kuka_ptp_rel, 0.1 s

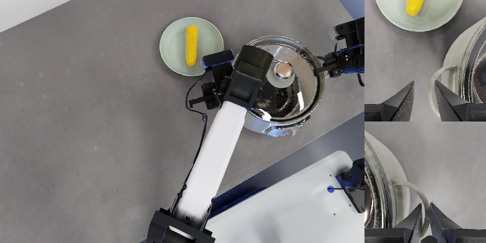R joints -12 76 55 -45 -2 -3, 295 -361 112, 35 -6 -94, -16 -99 0, 8. L joints -51 126 121 -66 -16 -37, 352 -58 143, 37 -6 -93, -19 -98 -1, 23. Camera 184 124 809, 21 -10 -97, -45 -89 0

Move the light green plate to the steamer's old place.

R: PTP_REL {A1 -0.13, A2 0.04, A3 0.04, A4 0.00, A5 -0.05, A6 -0.10}
R: GRIP(0.0)
L: PTP_REL {A1 2.33, A2 -0.97, A3 -2.34, A4 2.87, A5 1.69, A6 0.15}
L: GRIP(24.1)
